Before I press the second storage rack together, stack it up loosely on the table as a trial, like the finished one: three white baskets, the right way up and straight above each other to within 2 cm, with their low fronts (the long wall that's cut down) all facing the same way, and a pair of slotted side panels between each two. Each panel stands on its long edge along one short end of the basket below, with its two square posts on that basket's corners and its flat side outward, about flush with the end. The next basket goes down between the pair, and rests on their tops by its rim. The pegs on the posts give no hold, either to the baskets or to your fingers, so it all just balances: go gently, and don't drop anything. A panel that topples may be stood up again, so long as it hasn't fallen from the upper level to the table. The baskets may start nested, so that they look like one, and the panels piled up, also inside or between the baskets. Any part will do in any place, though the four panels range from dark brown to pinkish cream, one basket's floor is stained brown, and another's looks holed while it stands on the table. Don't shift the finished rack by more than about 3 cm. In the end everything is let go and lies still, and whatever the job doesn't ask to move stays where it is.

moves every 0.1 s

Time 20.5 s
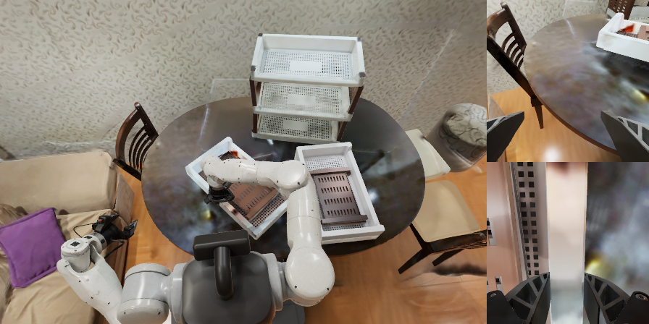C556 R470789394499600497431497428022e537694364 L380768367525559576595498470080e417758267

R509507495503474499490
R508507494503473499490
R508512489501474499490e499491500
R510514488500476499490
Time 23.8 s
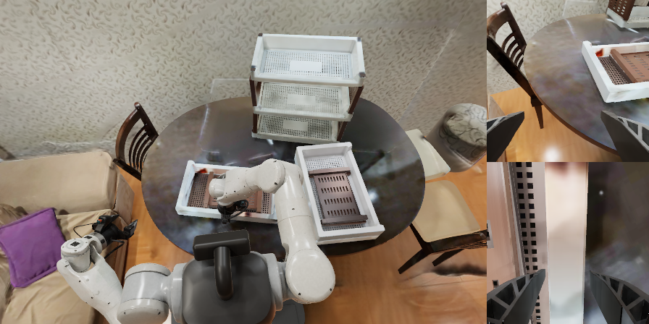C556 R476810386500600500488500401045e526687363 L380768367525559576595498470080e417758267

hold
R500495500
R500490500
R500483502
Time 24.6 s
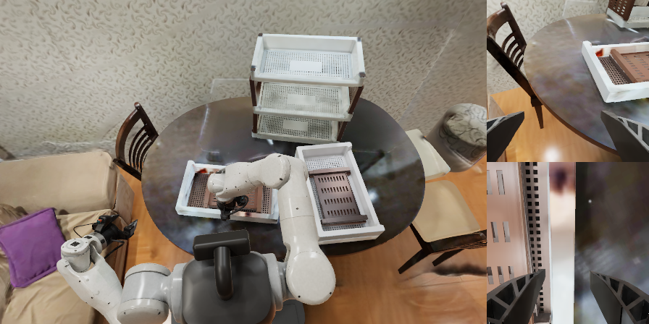C556 R477798385501600499488499401045e528678362 L380768367525559576595498470080e417758267

R503468506501504502500e506471494
R511476510503512504495e515477495
R519483515505519504495
R525489515504525505500
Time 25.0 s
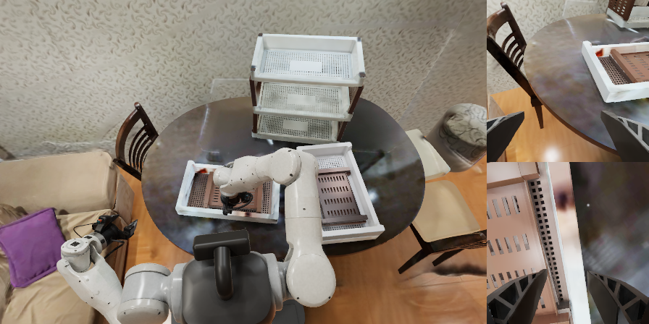C556 R482791389496600503468502405041e535671361 L380768367525559576595498470080e417758267

R526491516504527506500
R527493516504528505500
R527494516503529504500
R527496515503529503500
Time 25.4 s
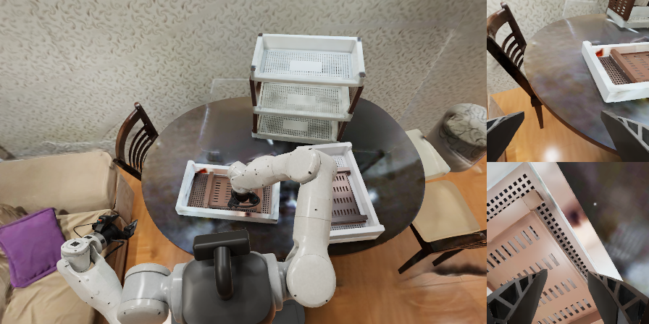C556 R492789395492599511433503426041e547670360 L380768367525559576595498470080e417758267

R527497515504529502500
R527497513504528502500
R526497513503528502500e522506496
R527498513503529502500e522508496
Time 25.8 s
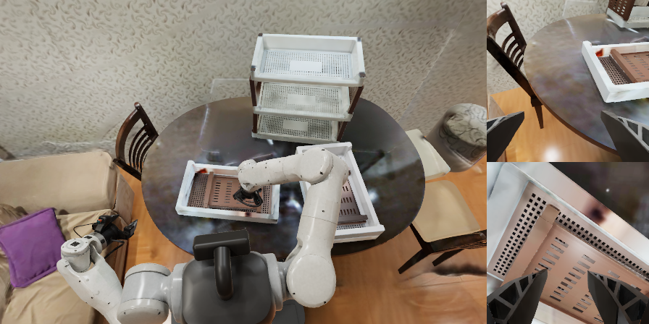C556 R502788402496598519409504459041e554671358 L380768367525559576595498470080e417758267

R525499512503529502500
R524499509503527502500
R522497509504525503500
R519497507503520502500
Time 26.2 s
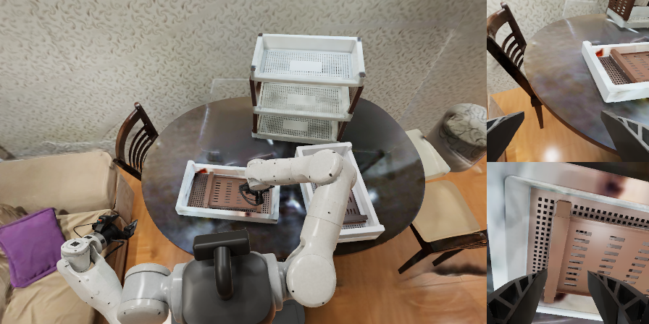C556 R511787406501597524400502496041e560673357 L380768367525559576595498470080e417758267

R515497505502517502500e515508495
R508497504502511502500e513507496
R506500501501507502500
R503500500
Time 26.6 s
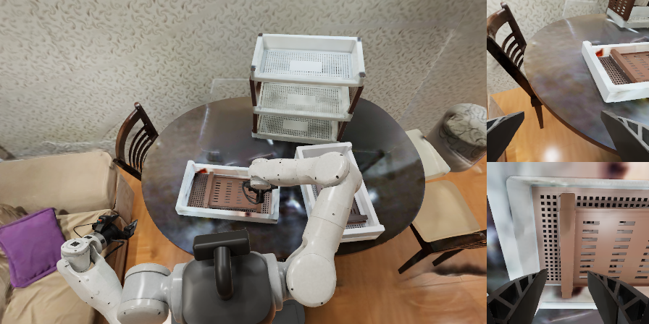C556 R515787408503596526400500510041e564675356 L380768367525559576595498470080e417758267

hold
hold
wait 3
R500507502
R500514504
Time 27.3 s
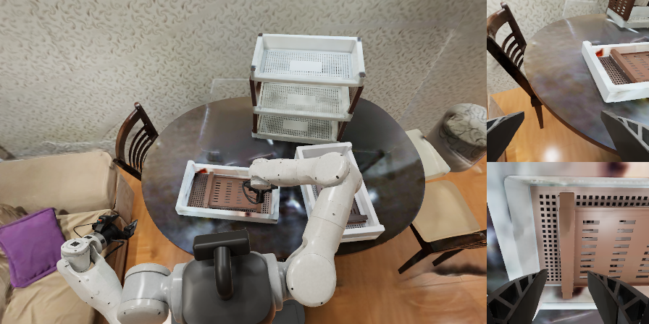C556 R515788408502596526401499511041e564676357 L380768367525559576595498470080e417758267

R500526507
R501533509
R502535507
R501533506499499499500
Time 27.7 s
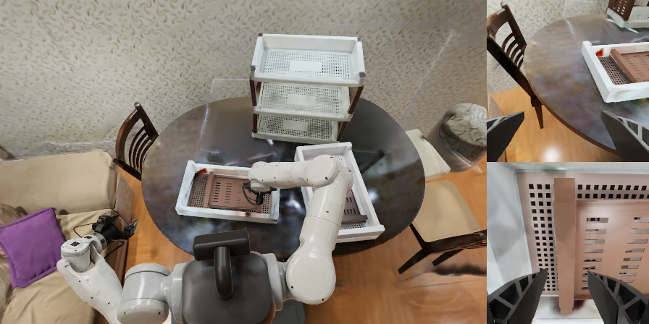C556 R515799412502596527401499511041e560683359 L380768367525559576595498470080e417758267

R500528505e494524505
R501523504e496521503
R501517501
R501513501
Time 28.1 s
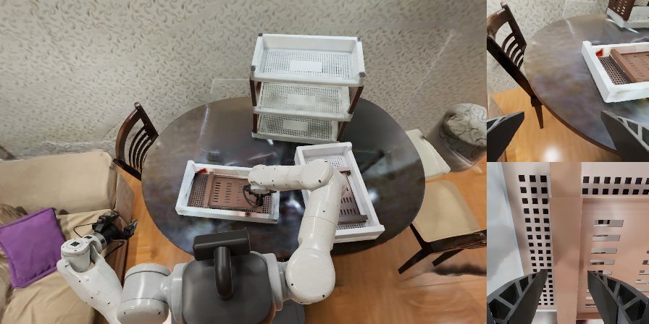C556 R515807414502596526401500510041e558690361 L380768367525559576595498470080e417758267

R499506501499499500460
R500503500500499500460
R500500501500500500473
R500500500500500500479
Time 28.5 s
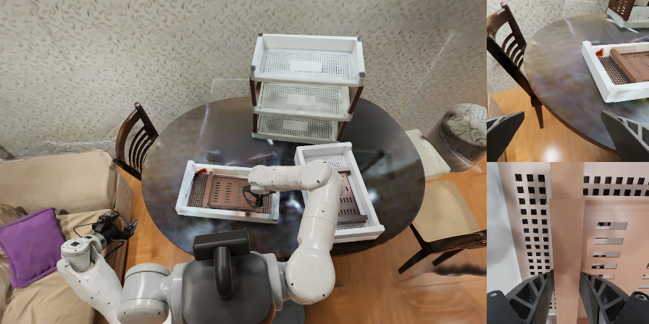C556 R515808414502597526400500510022e558691361 L380768367525559576595498470080e417758267

R501500501500500500479
R501500501500500500479
R500496501
R500492500
R500487501
R500484501
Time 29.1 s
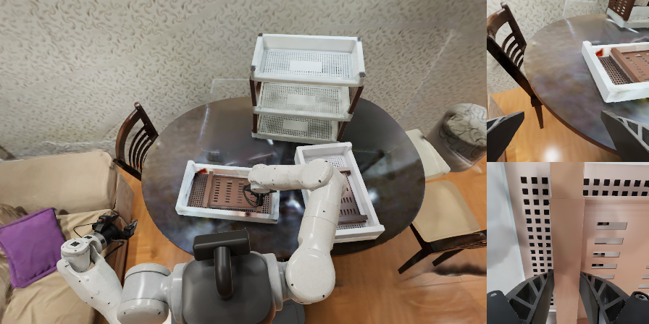C556 R515805413502597525400500510022e558689360 L380768367525559576595498470080e417758267

R500480502
R499478502
R499481503
R499484503
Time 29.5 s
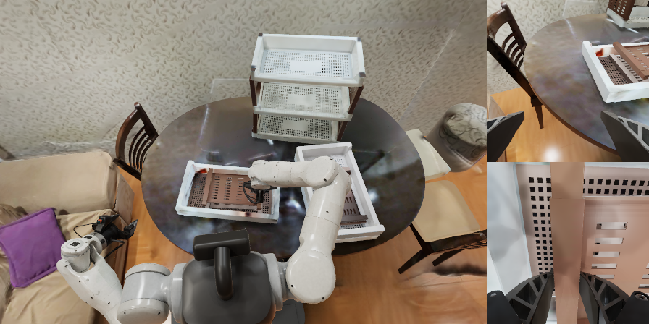C556 R515798414502597525400500510022e560685359 L380768367525559576595498470080e417758267

R499491501e506499497
R499495501e505502498
hold
hold
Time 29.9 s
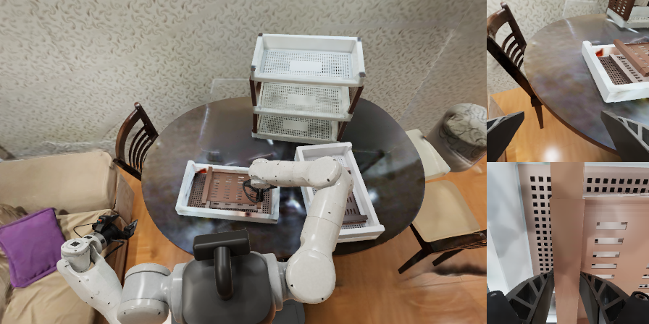C556 R515797414502597526400500510022e562685359 L380768367525559576595498470080e417758267

hold
hold
R492497500499502503490
R486495499498504505490
R472489498495509511490
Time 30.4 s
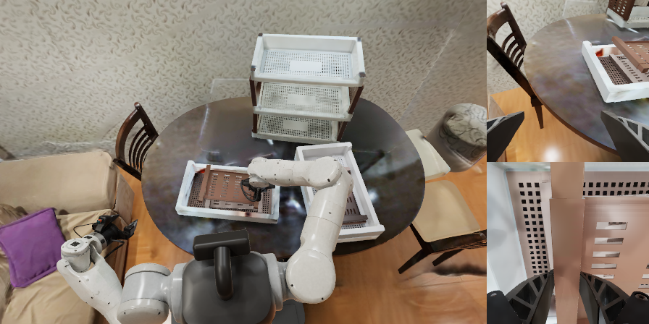C556 R511795413498597522401494515022e562685359 L380768367525559576595498470080e417758267

R461484497493513515490
R453480497491515519490
R451479495489516521490e503514500
R451479494488516521490e504518500
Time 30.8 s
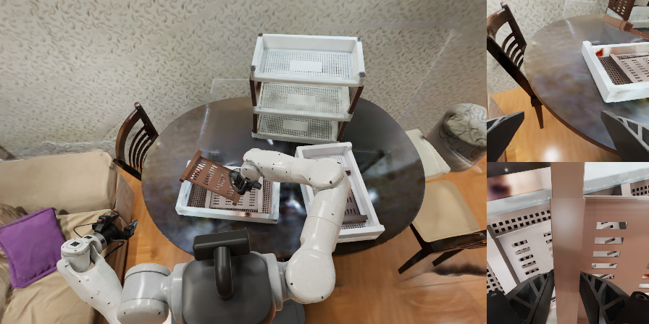C556 R491786410475596511411473537022e562688359 L380768367525559576595498470080e417758267

R453482492486516521490
R455485491485515521490
R455484491485515521490
R455485490485515521490
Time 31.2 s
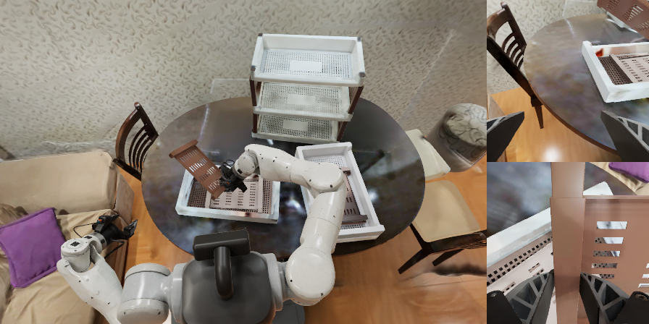C556 R472778405448585498433460563022e562695359 L380768367525559576595498470080e417758267

R455486490484515520490e499527498
R456488490484515520490e498531497
R456492487483515520490
R457495486482515519490
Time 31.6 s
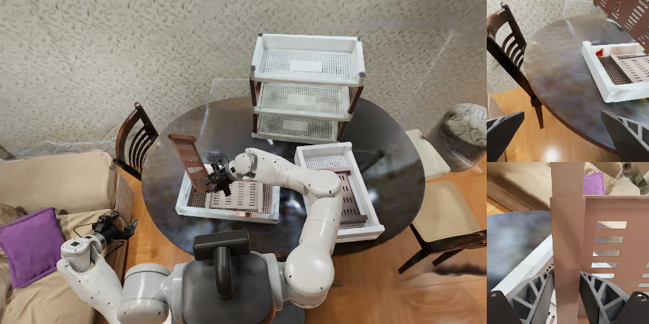C556 R454772401425566494461463584022e561705358 L380768367525559576595498470080e417758267

R456494487482514520490
R455497487482515519490
R454500487482516518490
R453503486483515517490e483544489
